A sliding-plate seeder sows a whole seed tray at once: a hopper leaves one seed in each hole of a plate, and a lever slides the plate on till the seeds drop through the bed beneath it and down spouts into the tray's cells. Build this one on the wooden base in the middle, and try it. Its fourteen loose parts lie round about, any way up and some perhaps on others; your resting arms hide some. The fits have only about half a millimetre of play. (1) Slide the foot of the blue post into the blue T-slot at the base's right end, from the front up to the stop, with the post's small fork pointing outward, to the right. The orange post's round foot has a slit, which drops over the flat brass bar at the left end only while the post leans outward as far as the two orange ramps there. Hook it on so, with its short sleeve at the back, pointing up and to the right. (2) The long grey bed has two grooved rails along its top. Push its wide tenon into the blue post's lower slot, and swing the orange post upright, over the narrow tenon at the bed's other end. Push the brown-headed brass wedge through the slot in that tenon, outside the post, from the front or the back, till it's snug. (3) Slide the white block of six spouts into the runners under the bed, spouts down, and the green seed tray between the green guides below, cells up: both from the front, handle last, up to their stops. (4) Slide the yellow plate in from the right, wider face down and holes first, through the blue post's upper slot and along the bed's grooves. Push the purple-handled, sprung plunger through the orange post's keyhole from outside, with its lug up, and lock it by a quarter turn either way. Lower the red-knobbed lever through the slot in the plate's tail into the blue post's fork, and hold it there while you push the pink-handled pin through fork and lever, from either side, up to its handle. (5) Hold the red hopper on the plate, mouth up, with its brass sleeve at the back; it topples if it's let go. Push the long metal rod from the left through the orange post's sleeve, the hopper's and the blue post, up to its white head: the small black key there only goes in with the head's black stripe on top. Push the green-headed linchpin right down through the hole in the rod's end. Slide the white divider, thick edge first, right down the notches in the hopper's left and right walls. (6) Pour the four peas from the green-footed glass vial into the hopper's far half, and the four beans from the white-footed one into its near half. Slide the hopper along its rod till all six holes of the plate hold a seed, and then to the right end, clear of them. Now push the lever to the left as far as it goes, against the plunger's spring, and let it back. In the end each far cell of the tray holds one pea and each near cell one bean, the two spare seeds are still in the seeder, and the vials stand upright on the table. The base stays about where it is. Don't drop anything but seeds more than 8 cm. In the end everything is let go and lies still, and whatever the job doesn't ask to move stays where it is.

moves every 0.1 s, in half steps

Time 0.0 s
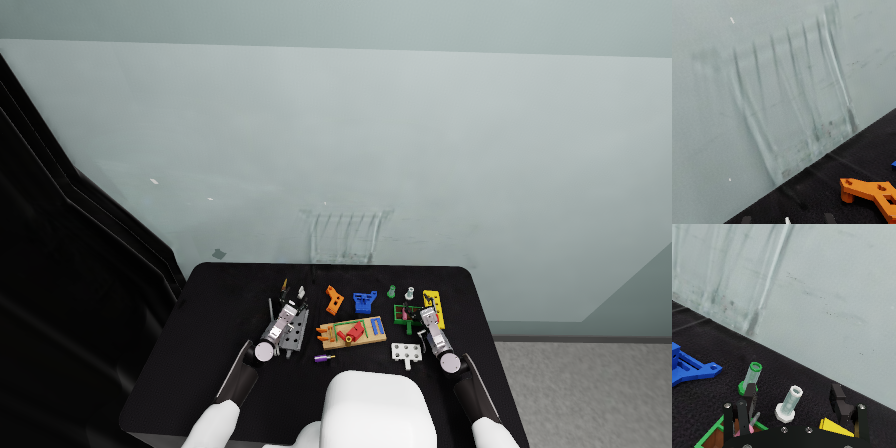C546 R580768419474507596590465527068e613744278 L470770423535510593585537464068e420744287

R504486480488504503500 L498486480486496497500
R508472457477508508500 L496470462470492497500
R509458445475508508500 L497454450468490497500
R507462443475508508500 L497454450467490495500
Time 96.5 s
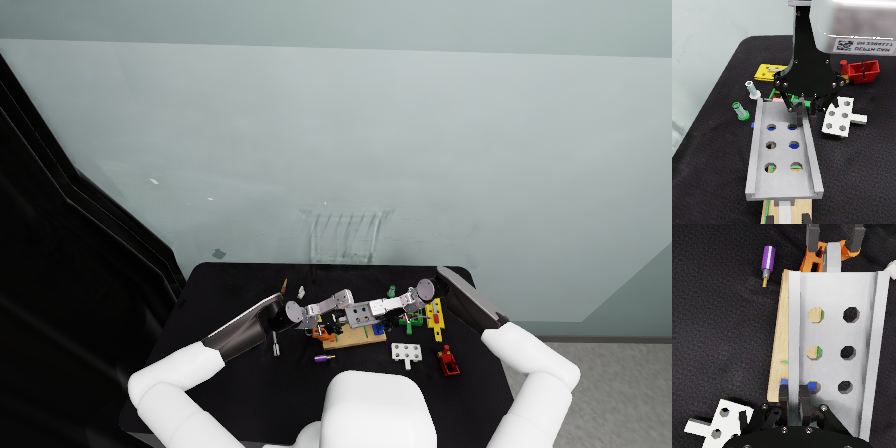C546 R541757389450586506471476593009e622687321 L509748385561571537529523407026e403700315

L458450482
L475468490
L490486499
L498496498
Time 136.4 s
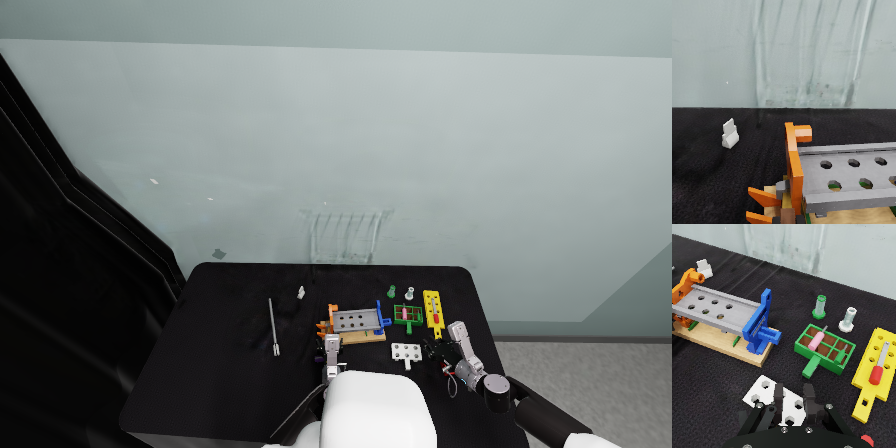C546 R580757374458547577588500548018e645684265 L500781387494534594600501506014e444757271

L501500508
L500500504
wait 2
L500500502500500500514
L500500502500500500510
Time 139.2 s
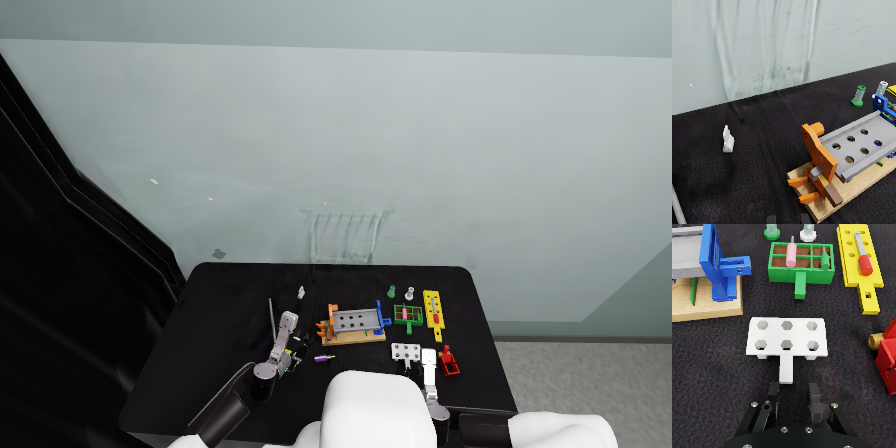C546 R571783359502563577600500497027e638703294 L477763381532553578592501461023e402730268

R488528497e487534509 L454476506495516507500
R494522503 L462482502492518505500
R498520504 L457482508495516507500
R496516504 L466486503494512505500
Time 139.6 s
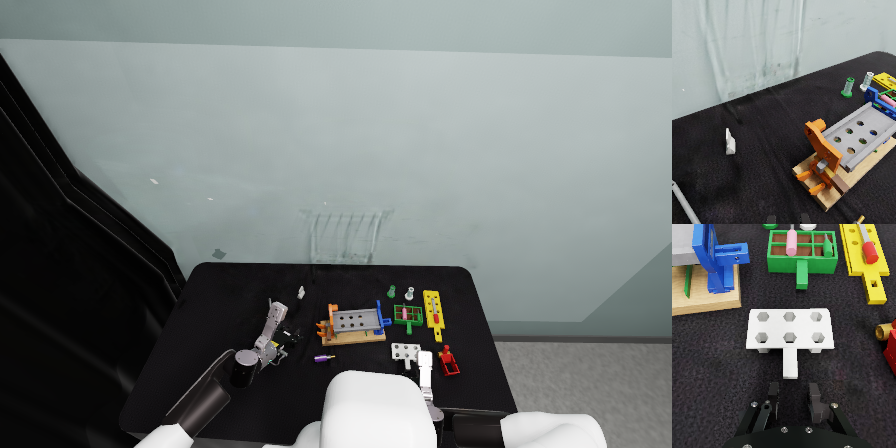C546 R570788360504564577600500495027e636707295 L470759381541557571587501450023e395719270

R496510504 L474492502496508504500
R496506502 L482494502496508502500
L484494501496506502500
L482494502498506502500
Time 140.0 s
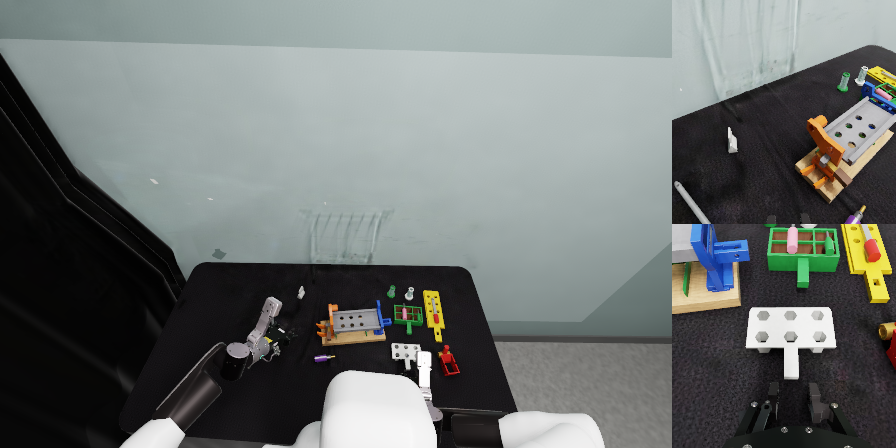C546 R570789360504564577600500495027e635708296 L467758382544560567584500446023e393713271

L484494500496506502500
L484494501496506502500
L486494503498506502500
L490498501
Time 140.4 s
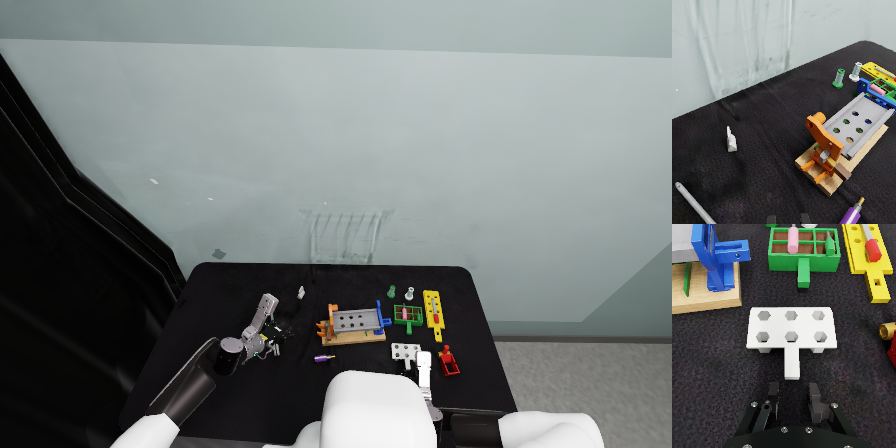C546 R569789360503564577600500495027e635708296 L465757382546561565582499442023e391710271

L496500500
hold
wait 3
R501510512
R502516522
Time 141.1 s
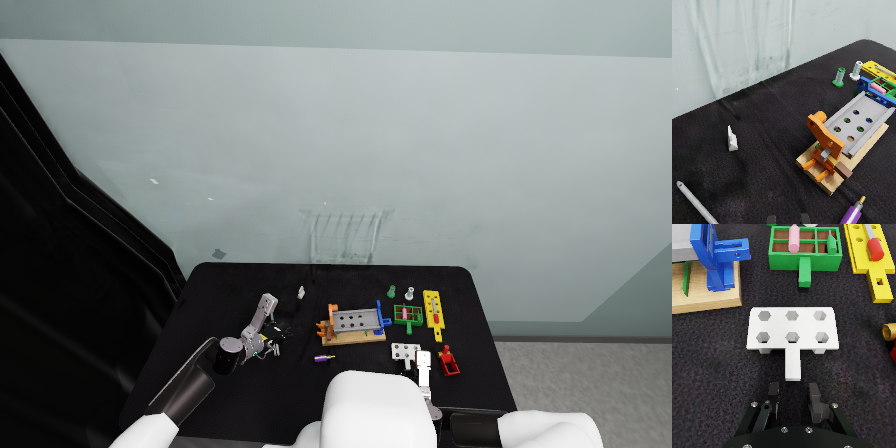C546 R569790361503564577600500496027e635708296 L464757382546561564582500442023e391709271

R502516526
R502514522
R502510518
R501508516
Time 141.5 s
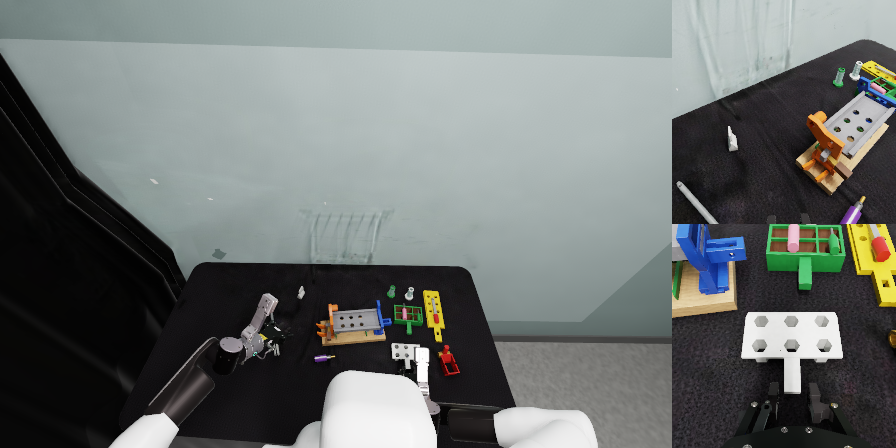C546 R570793365503564577600500495027e634709298 L464757382546561564582500442023e391709271

R499508514
R499504510
R501504508
R501506510
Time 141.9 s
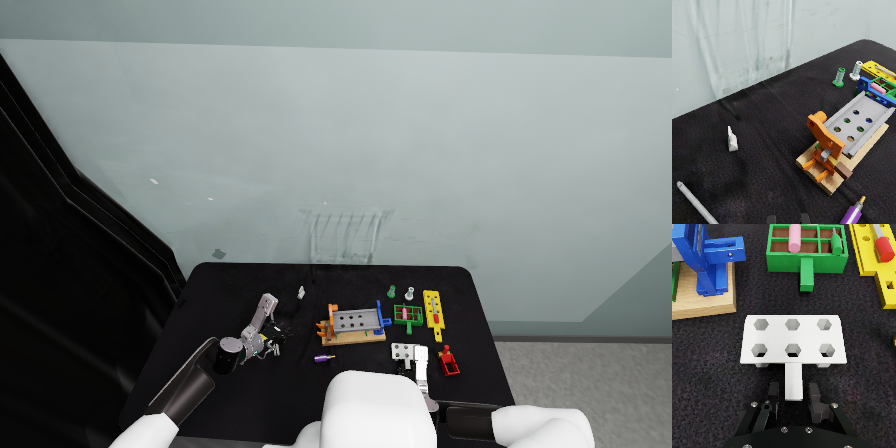C546 R570794367503564577600500496027e633710299 L464757382546561564582500442023e391709271

R501506510
R501502506500500500473
R500500502500500500473
R500498502500500500484
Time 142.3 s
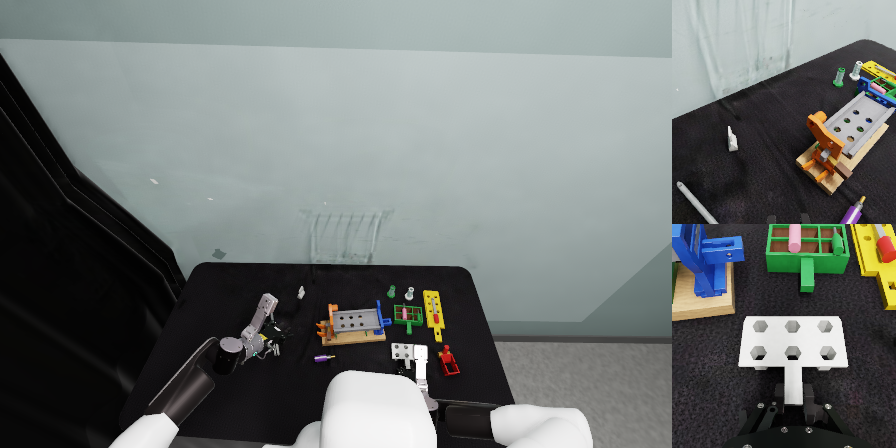C546 R570795368503564577600500496016e633710299 L464757382546561564582500442023e391709271

R500498502500500500485
R500498502500500500485
R500498502500500500485
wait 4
R496476500
R492450499
R466446501502496500490
R442460499502494500490
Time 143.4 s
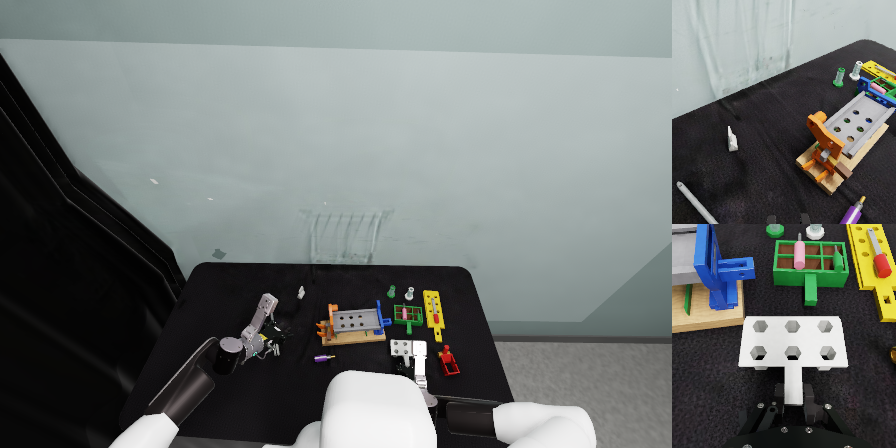C546 R566787368503564577600499496016e633708300 L464757382546561564582500442023e391709271

R425468497500492502490
R450480499500494504490
R450486499500494502490e481522514
R438490498500494500490
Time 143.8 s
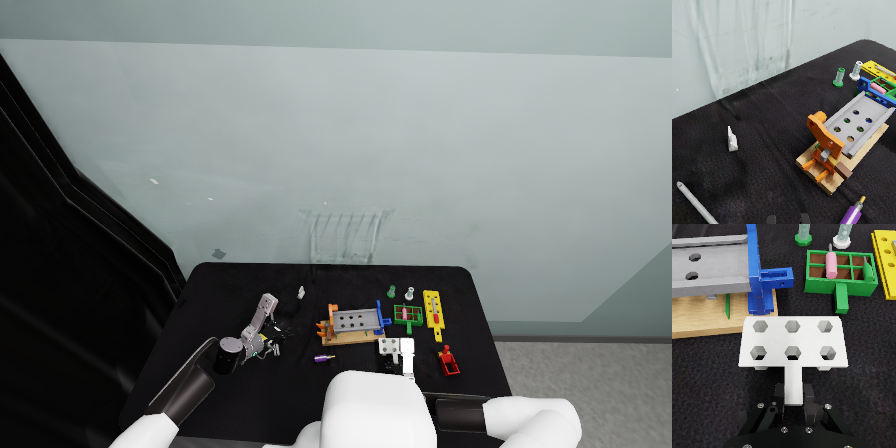C546 R555783367500564577600500500016e629711305 L464757382546561564582500442023e391709271

R419488496500492502490
R449494497500494502490
R449494497498494502490
R439492496498494500490
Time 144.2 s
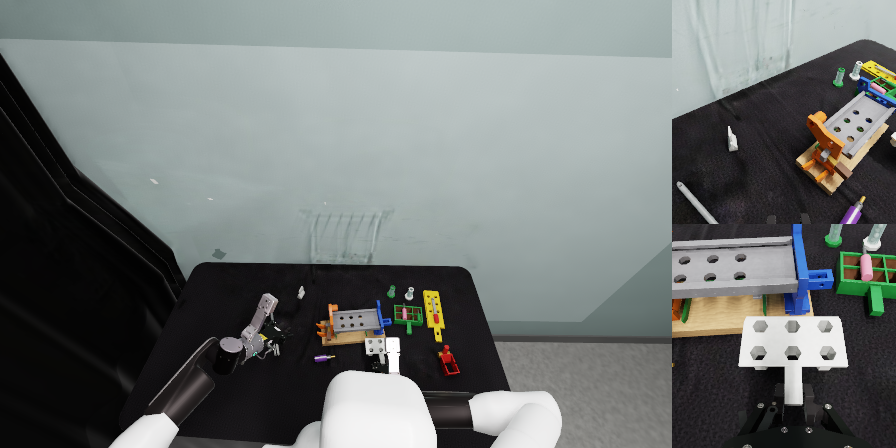C546 R544782367496565576600501505016e623716310 L464757382546561564582500442023e391709271

R421486497500490502490
R450492499502494502490e473526511
R458494502500496502490e474526506
R458500500498496500490
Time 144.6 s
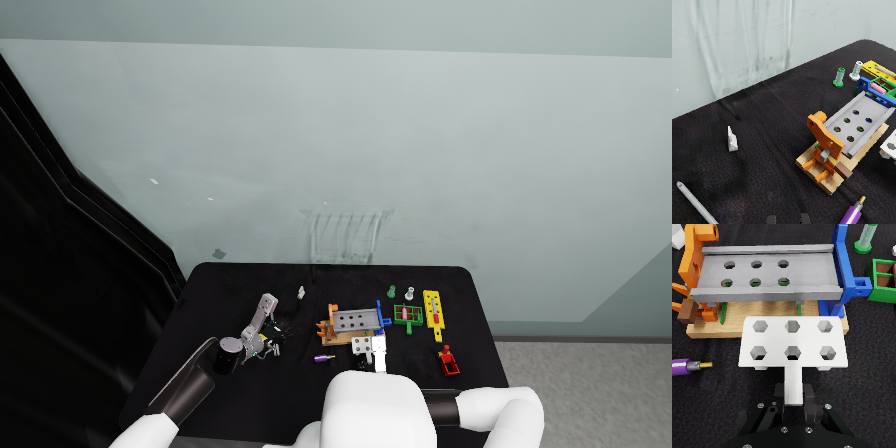C546 R533780367492564576600501509016e616721313 L464757382546561564582500442023e391709271

R452496503
R462498502500498500490
R478502496
R486508499
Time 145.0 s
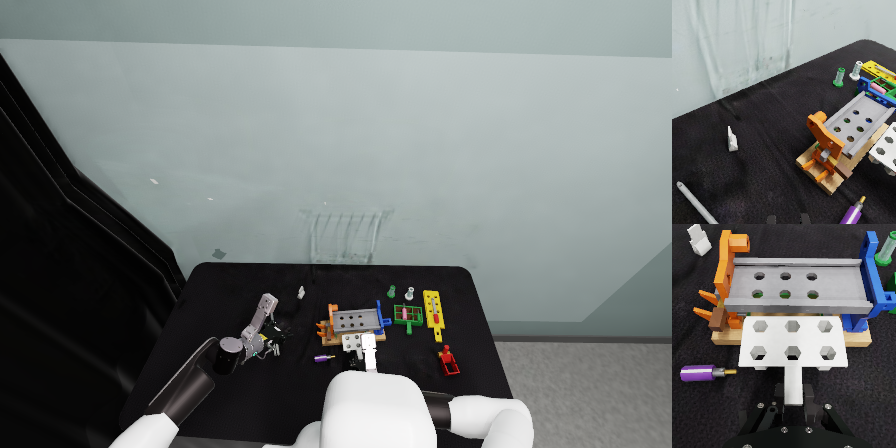C546 R526778368490563577599501512016e612729309 L464757382546561564582500442023e391709271

R488518499e485526485
R486514503e487502511
R489506509e489496515
R493502507
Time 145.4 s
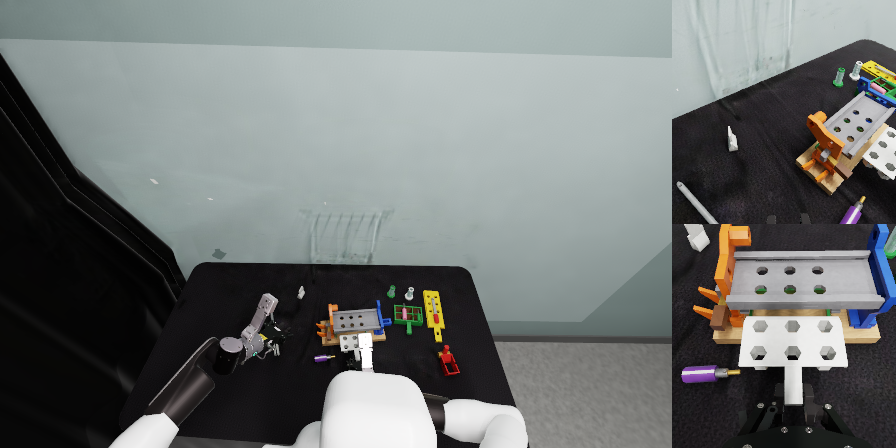C546 R524780369491564576599502511016e610733307 L464757382546561564582500442023e391709271

R495504509
R497508510
R499508510
R498504504
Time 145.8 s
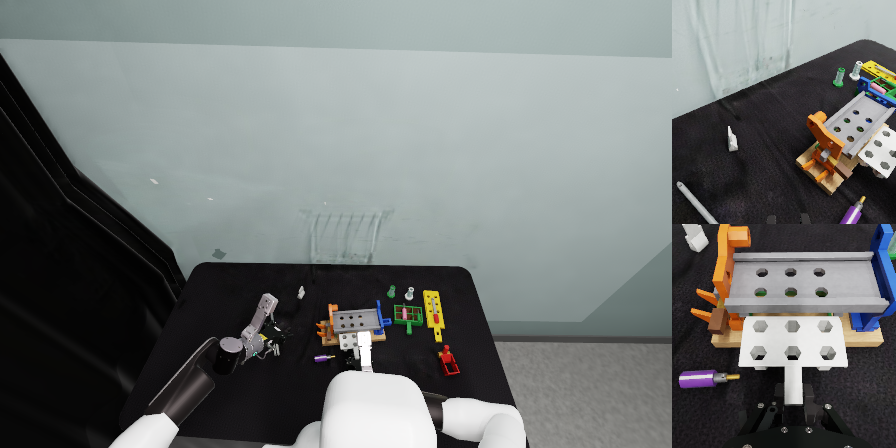C546 R524781371491564576599502511016e609733308 L464757382546561564582500442023e391709271

hold
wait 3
R501500506
R499500512502498500490
R499498514
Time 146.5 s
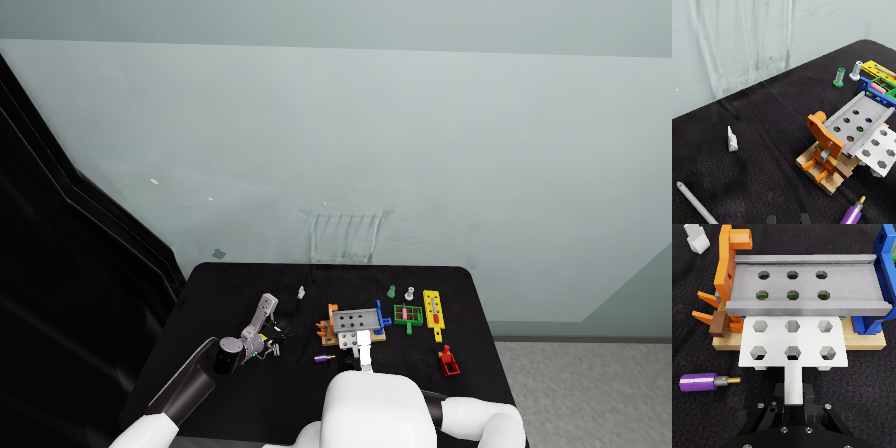C546 R523781372490564576599502512016e609733308 L464757382546561564582500442023e391709271

R501500514
R501500514
R501500508e497508492
Re499510490
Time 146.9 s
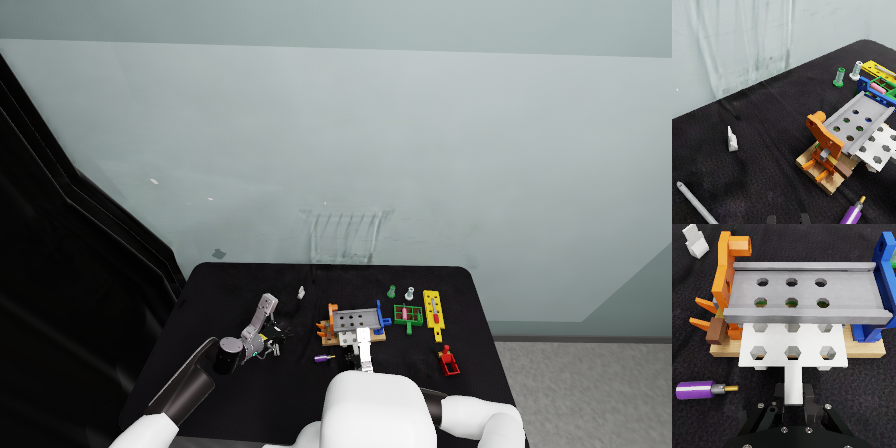C546 R524781374490563577599501512016e608733308 L464757382546561564582500442023e391709271

hold
hold
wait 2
R497500510
R498500518
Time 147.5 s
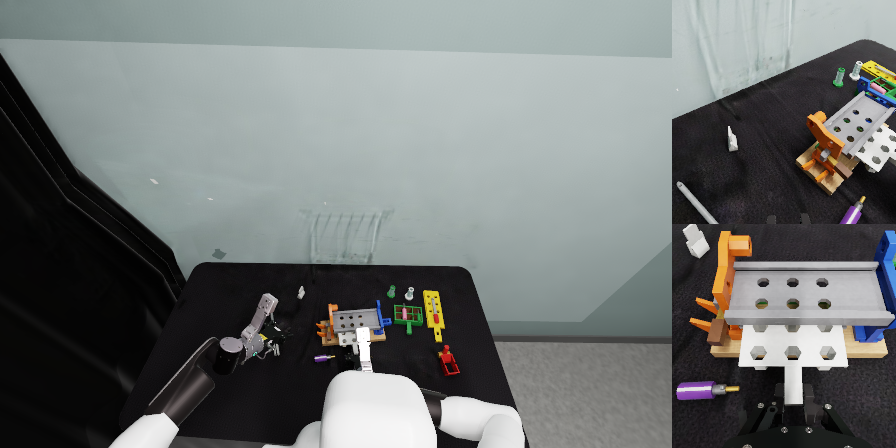C546 R523781375490564576599502512016e608734308 L464757382546561564582500442023e391709271

R500500516
R499500514
R497500514
R500500516e493508495
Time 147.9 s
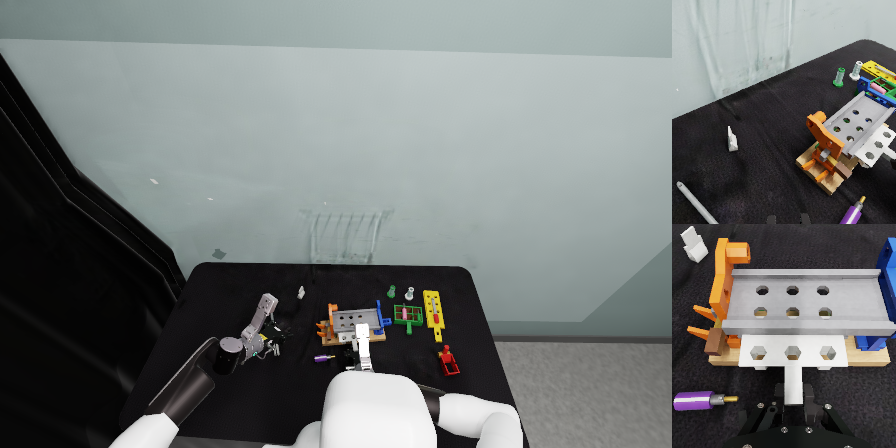C546 R523781378490564577599501512016e607734308 L464757382546561564582500442023e391709271

R499500512e495510490
R499500510
R499500512
R499500510
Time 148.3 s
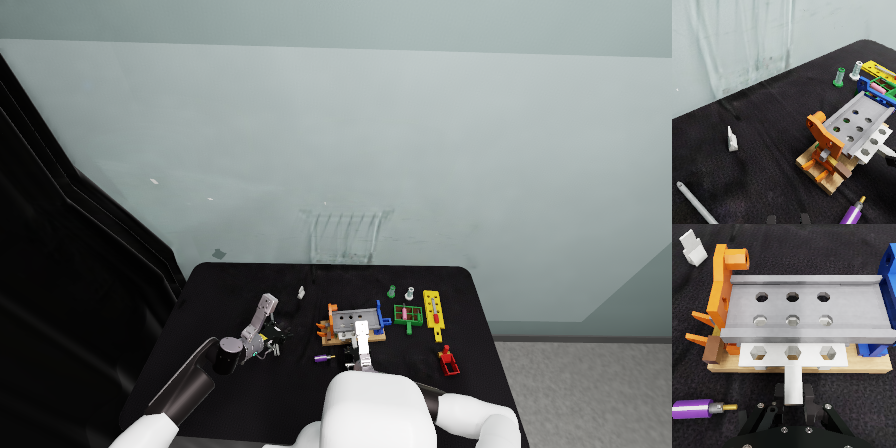C546 R523781380490564577599502512016e606735308 L464757382546561564582500442023e391709271

R501500506
hold
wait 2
R499500510
R498500518
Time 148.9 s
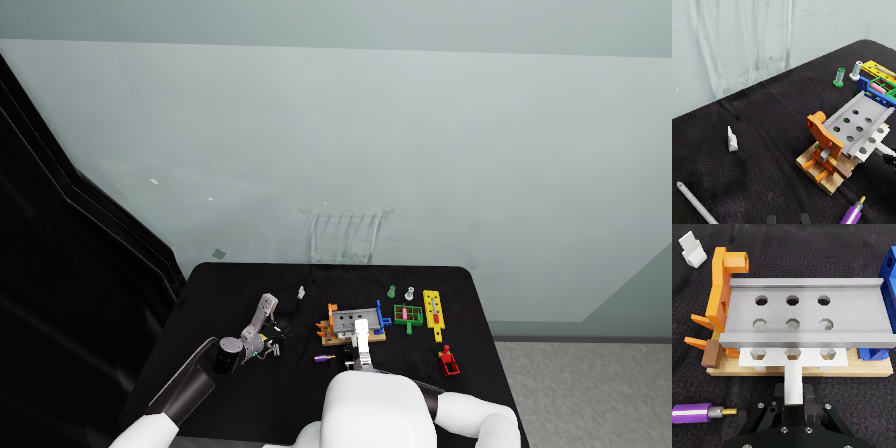C546 R522781382490564577599502512016e606735308 L464757382546561564582500442023e391709271

R498500522
R498500520
R499500514
R499500512
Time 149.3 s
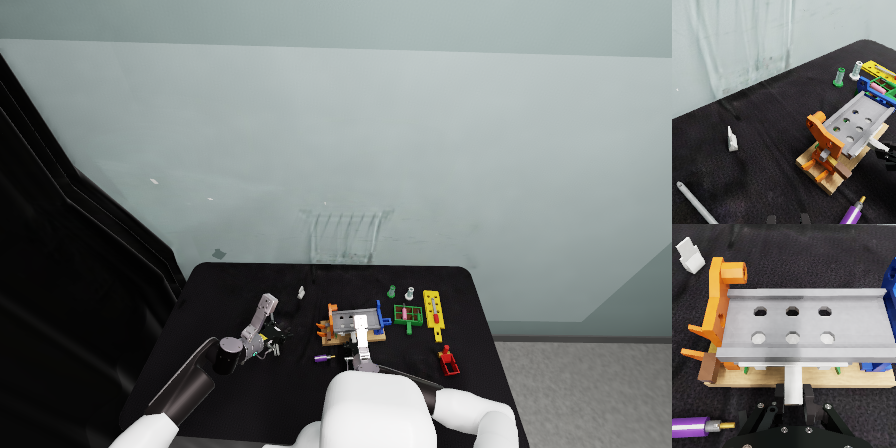C546 R522781385490564577599502512016e605734310 L464757382546561564582500442023e391709271

R499500514e493508495
R497500514e491510495
R497500512
R497500512
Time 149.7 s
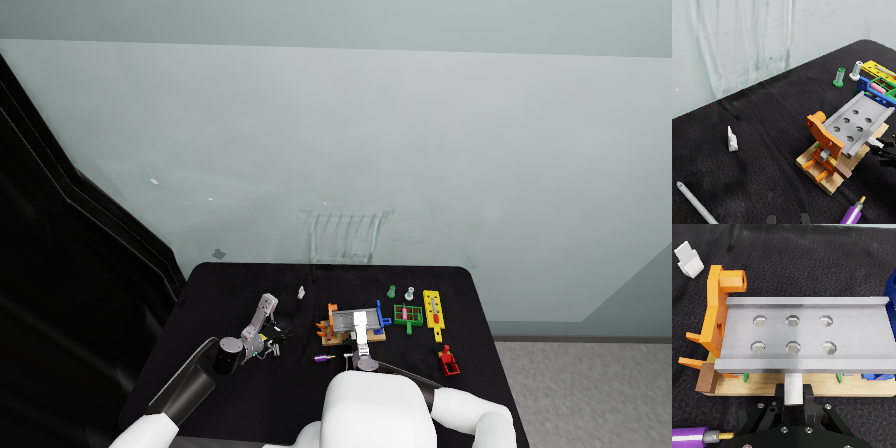C546 R522781388490564577599501512016e603735310 L464757382546561564582500442023e391709271

R499500508
hold
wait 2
R500500502500500500514
R500500502500500500509
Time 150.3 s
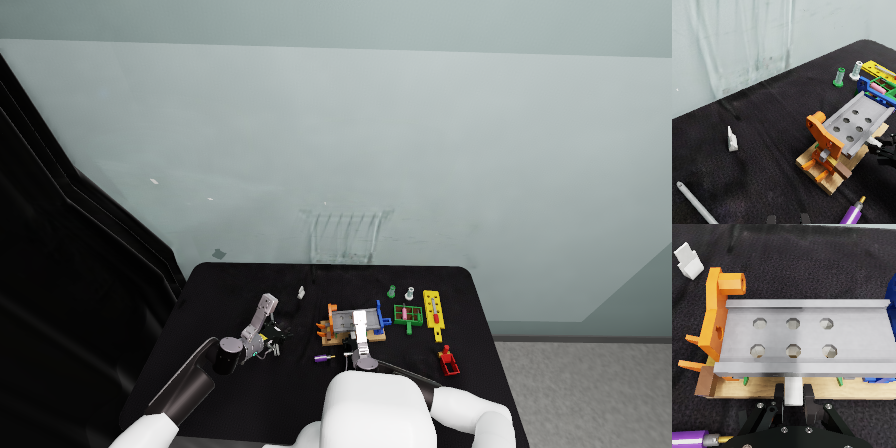C546 R522781388490564577599501512021e603735310 L464757382546561564582500442023e391709271

R500500502500500500508
hold
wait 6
R502486484
R505474467
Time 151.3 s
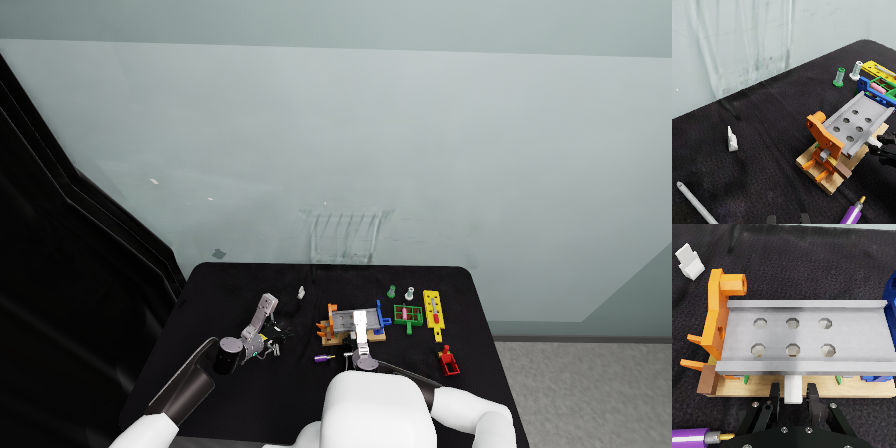C546 R522780387490564577599501512025e604735310 L464757382546561564582500442023e391709271

R523448470494502501500
R542432480486504499500
R553430513488506499500
R555444533488506501500e528460519
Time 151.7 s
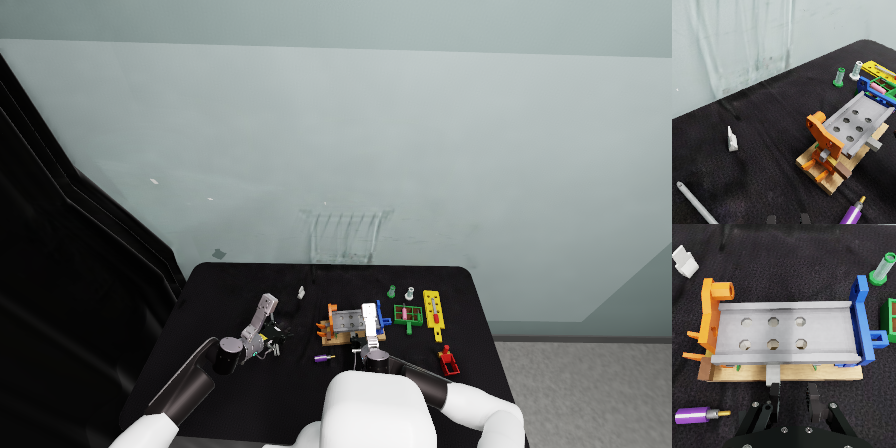C546 R529769384492571570600502509025e609730310 L464757382546561564582500442023e391709271

R556458539488508499500
R560468545490508497500
R567480548488508497500
R566488544486508499500
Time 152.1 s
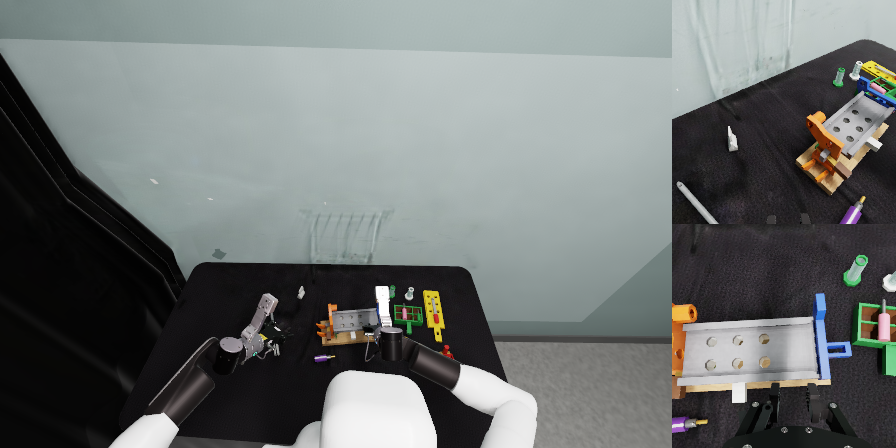C546 R540765391495579562600503505025e614721315 L464757382546561564582500442023e391709271

R567490546488508499500e525450514
R567494546486508497500e524444518
R571494546487508495500
R567498546488508497500
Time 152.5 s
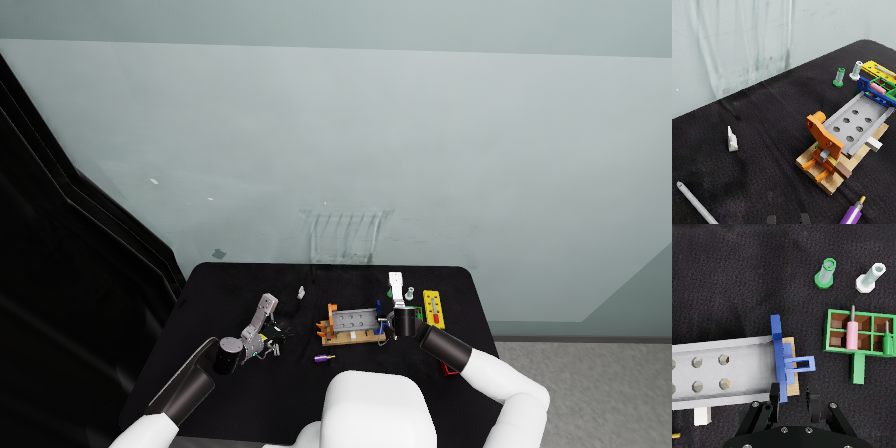C546 R551765399498585553600502501025e618713317 L464757382546561564582500442023e391709271

R568506544486508499500
R566506542486510499500e507458515
R564518538486510497500e502460518
R564528540485508495500
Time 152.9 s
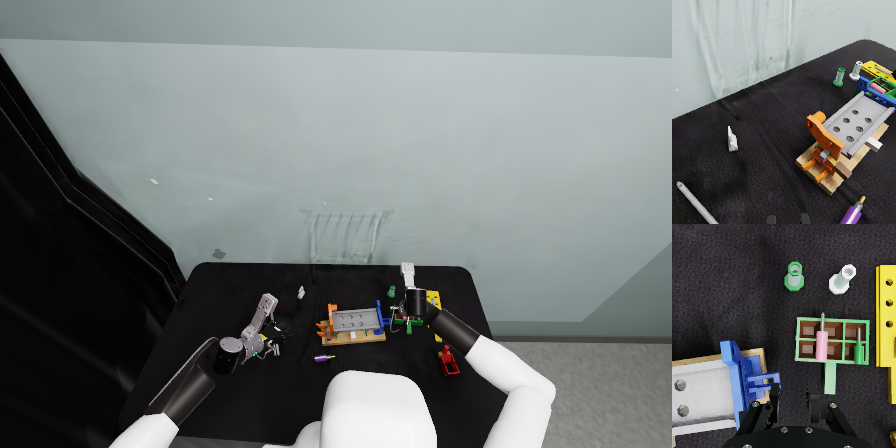C546 R563768406500590543600501496025e618707320 L464757382546561564582500442023e391709271

R556534535486508497500
R539536526488506499500
R526534518490504499505
R521532512492504499505
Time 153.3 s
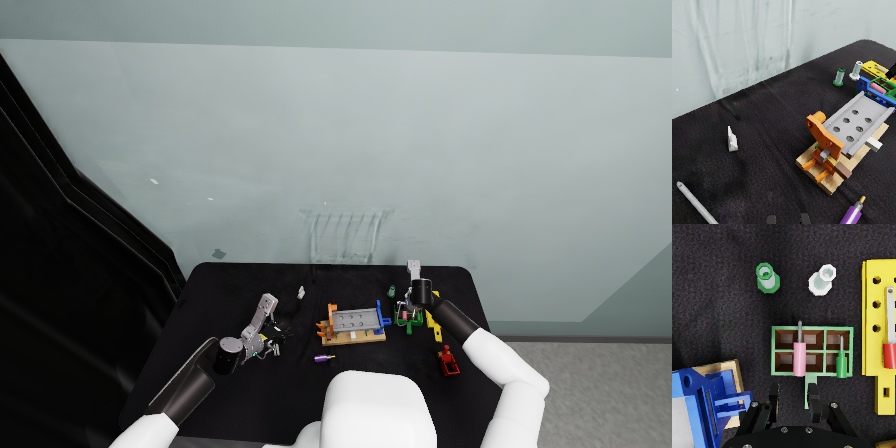C546 R570774411502593536600500493027e615707322 L464757382546561564582500442023e391709271

R517526510
R513522509496502500500
R508520503e495494507
R504520502e496494504
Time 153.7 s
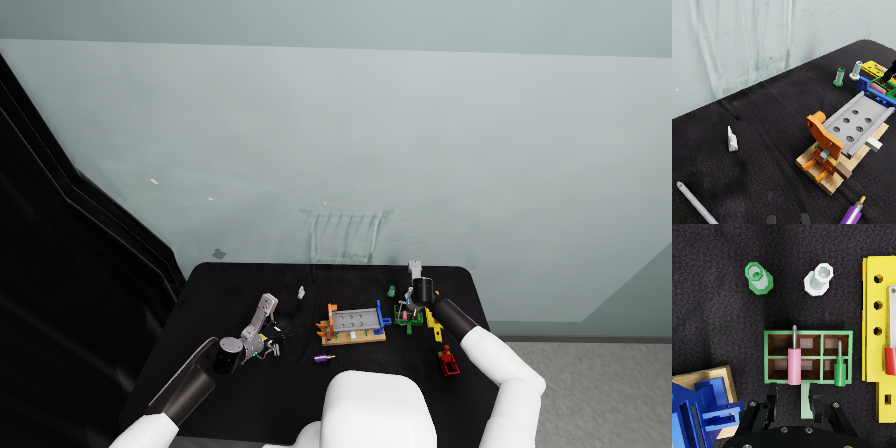C546 R572778412502594534600501492029e613707323 L464757382546561564582500442023e391709271

R506516503
R504516504
R504516504
R502514500
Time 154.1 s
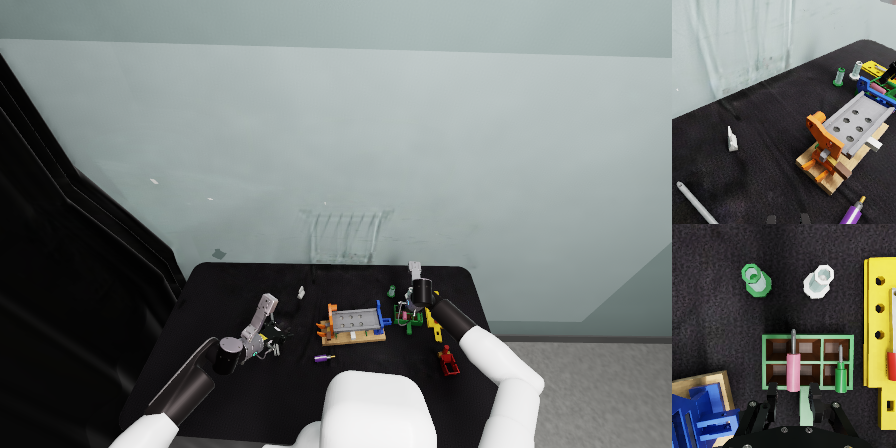C546 R572780413502594534600501492029e613707324 L464757382546561564582500442023e391709271

R504510498
R502506498
R502504498
R502504500
R502504500
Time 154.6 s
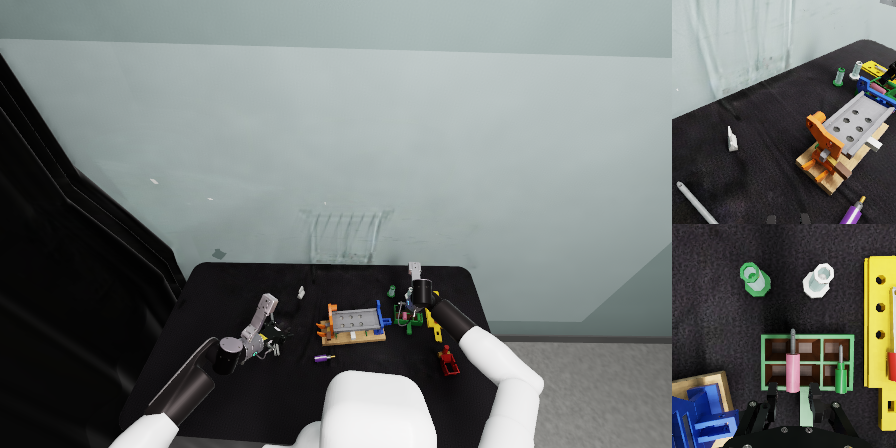C546 R573781413502594534600501492029e613707324 L464757382546561564582500442023e391709271

hold
hold
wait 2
R500516504
R501528510
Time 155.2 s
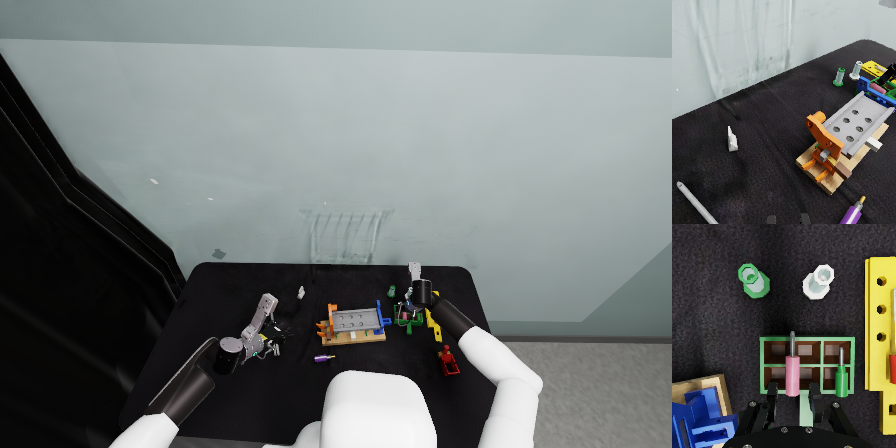C546 R573782414502594534600501491029e612707324 L464757382546561564582500442023e391709271

R501530508
R501524506
R501518506
R500516504
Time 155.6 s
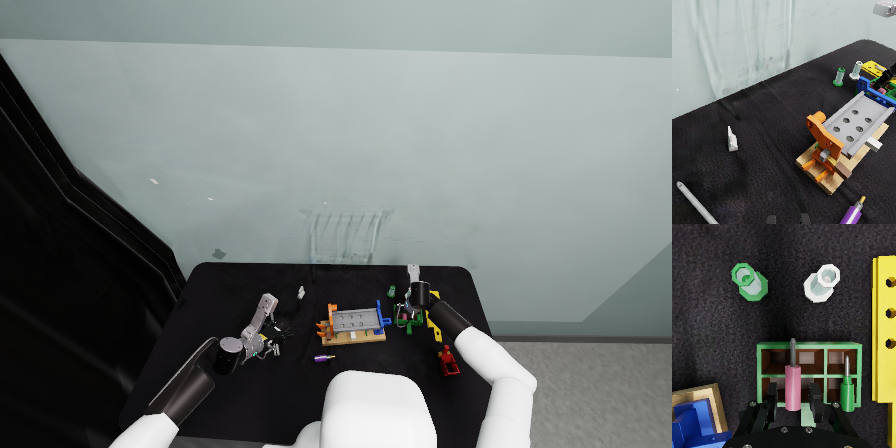C546 R573788416503594534600500491029e610709325 L464757382546561564582500442023e391709271

R500514504
R500516504
R500516504
R500512504
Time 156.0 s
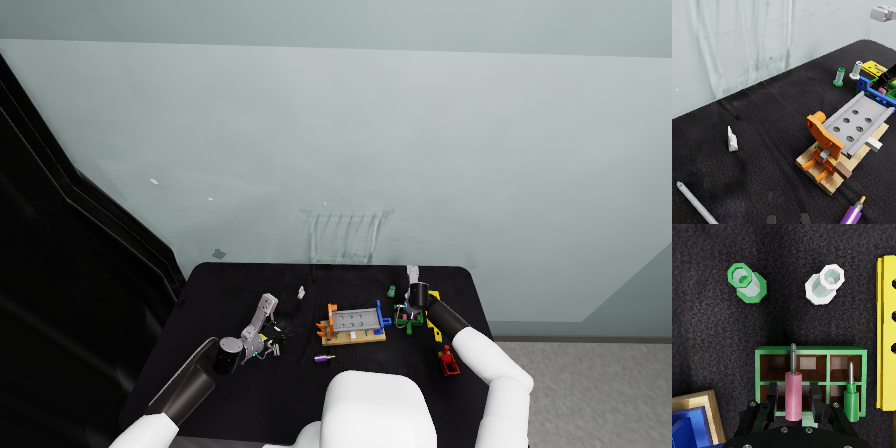C546 R573790416503594534600500491029e608710326 L464757382546561564582500442023e391709271

R500506502500500500471
R500500500500500500471
R500500500500500500482
R500500500500500500486
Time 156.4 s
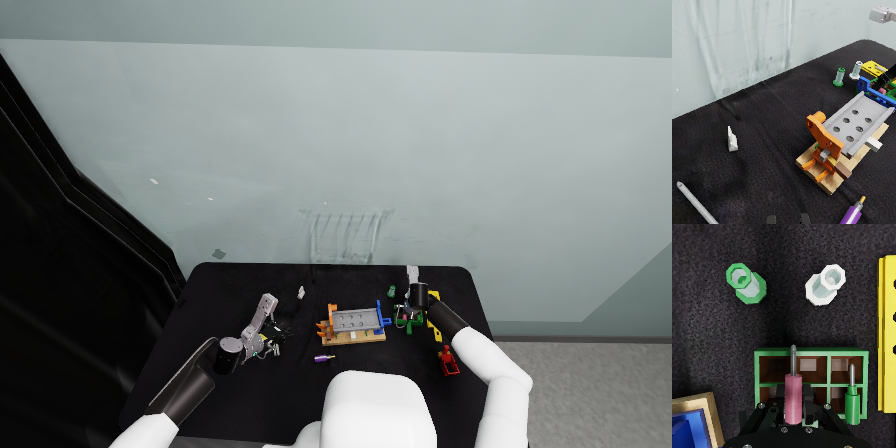C546 R573791417503594534600500491015e608710326 L464757382546561564582500442023e391709271

R500500500500498500486
R500500500500498500486
hold
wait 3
R499476494
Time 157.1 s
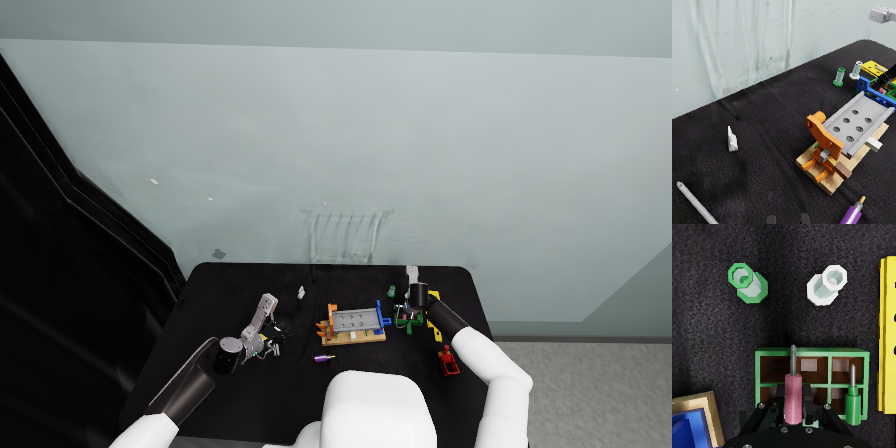C546 R573791416502594533600500492015e609710325 L464757382546561564582500442023e391709271

R497452490
R489456469502506500490
R481478446504510500490
R475498428500508502490
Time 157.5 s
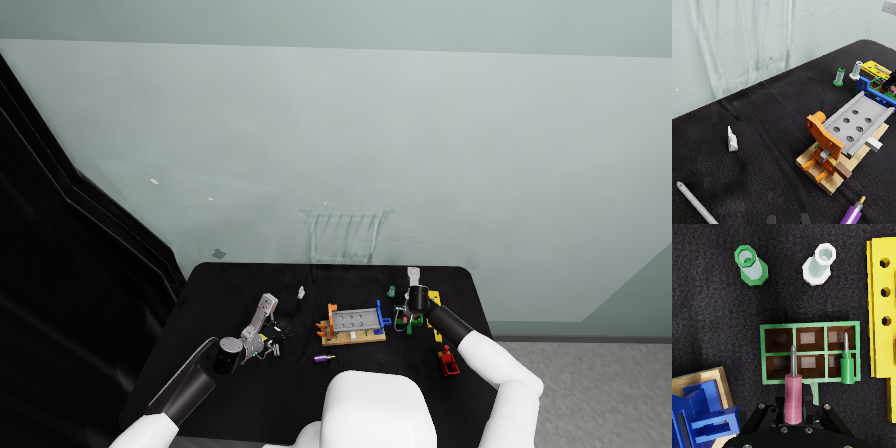C546 R571785408505594534599500487015e614709322 L464757382546561564582500442023e391709271

R477508428498508502490
R480512432500510500490
R477516428500510500490
R484512453
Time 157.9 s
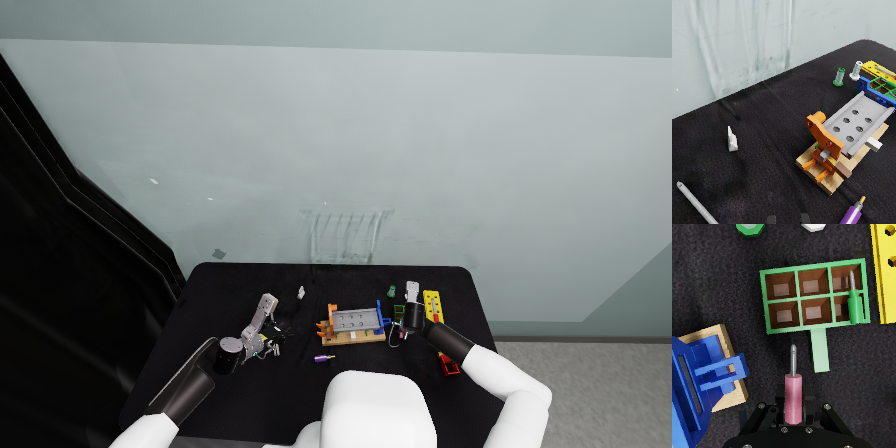C546 R567787395506594533598500481015e618712317 L464757382546561564582500442023e391709271

R486512453500506500490
R484512441500510500490
R477516426498510502490e515500487
R486512453e510490495
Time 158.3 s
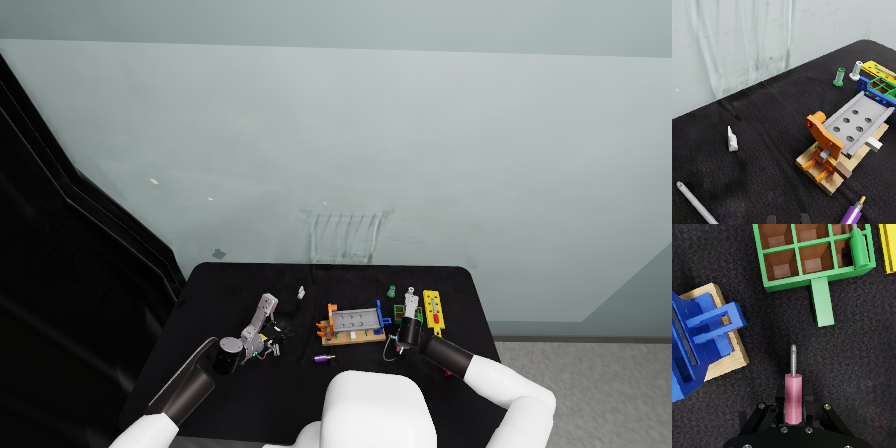C546 R563790384508594532597501474015e620714314 L464757382546561564582500442023e391709271

R491508465500504498490
R489506465502506500490
R486510457500506500490
R490510463
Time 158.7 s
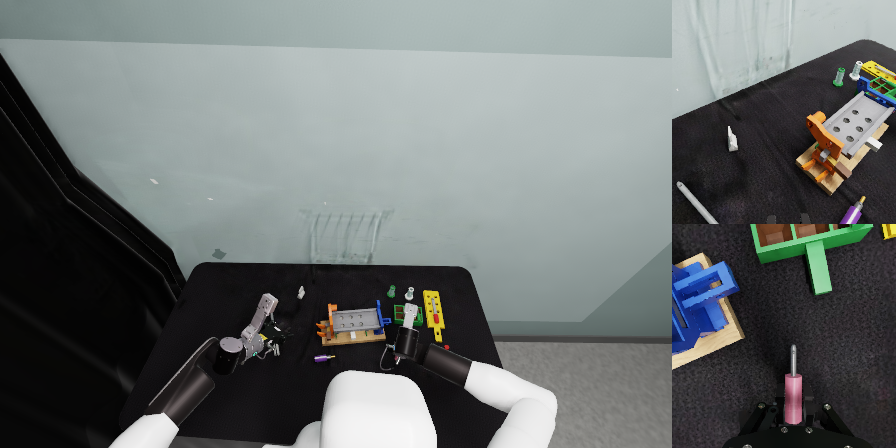C546 R562791377510594532595500470015e621714313 L464757382546561564582500442023e391709271

R494506480e503486506
R497508484e503482508
R499504490502502500490
R495504488
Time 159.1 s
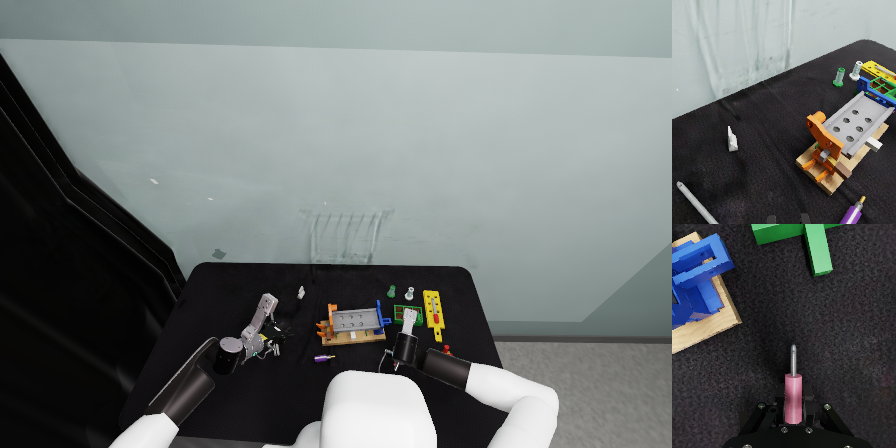C546 R561793373510594532595500469015e622712314 L464757382546561564582500442023e391709271

R495506488
R497506490e499488508
R497510494e497486510
R500508504
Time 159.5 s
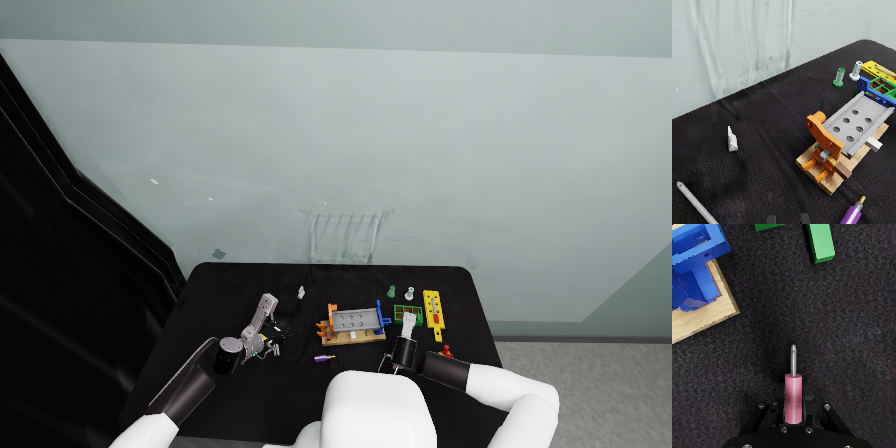C546 R560795371510594531595500469015e622711314 L464757382546561564582500442023e391709271

R500508504
R500504502
hold
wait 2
R498506502
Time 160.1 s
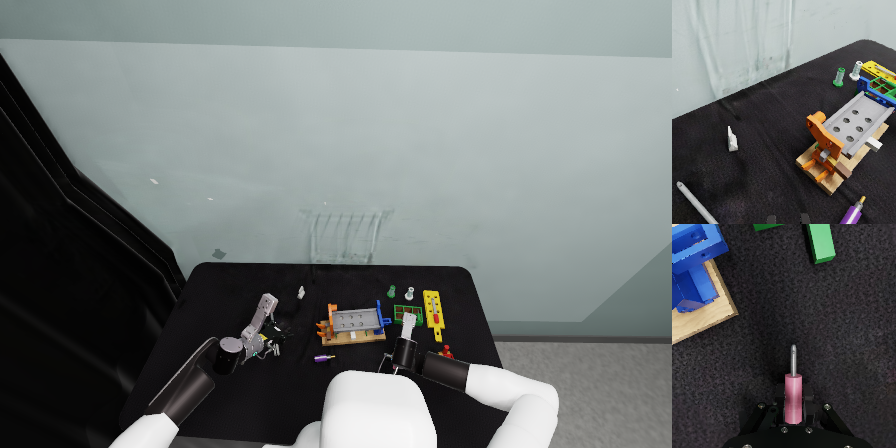C546 R560796371510594532595500469015e622711314 L464757382546561564582500442023e391709271

R498512502502502498490
R498512500
R498510498
R500510500e497492508
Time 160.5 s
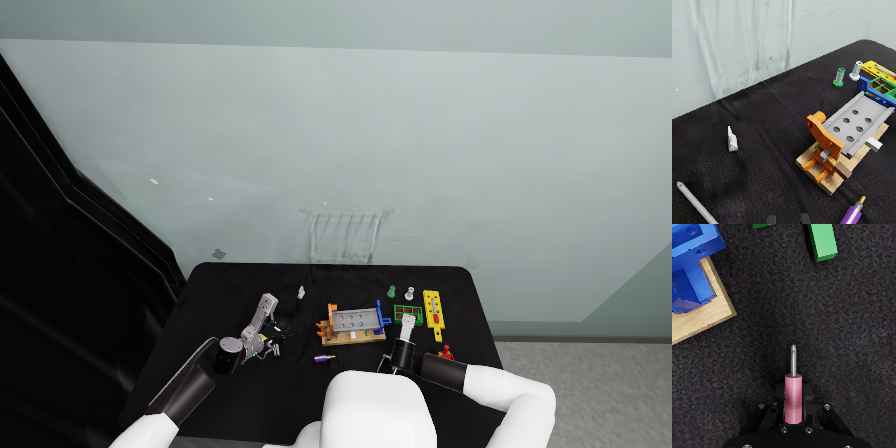C546 R560798371511594532595500469015e621712315 L464757382546561564582500442023e391709271

R500508500e497490508
hold
hold
hold
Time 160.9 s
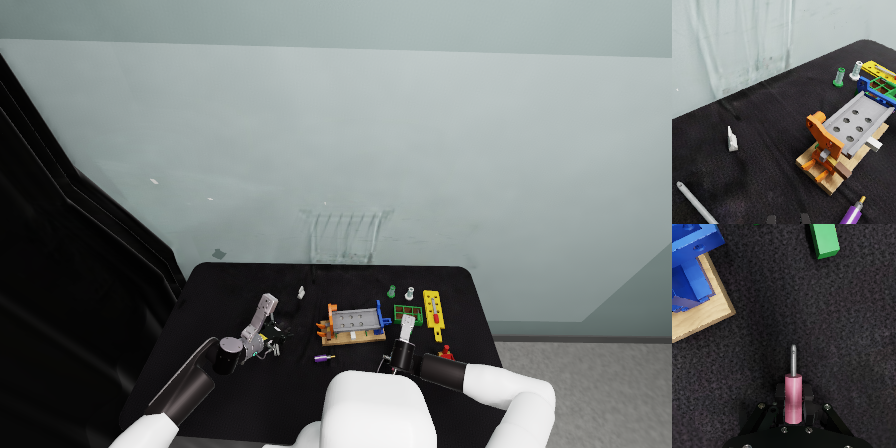C546 R560798371511594532595500469015e620711316 L464757382546561564582500442023e391709271

R500500502500500500514
R500500502500500500509
R500500500500500500508
hold
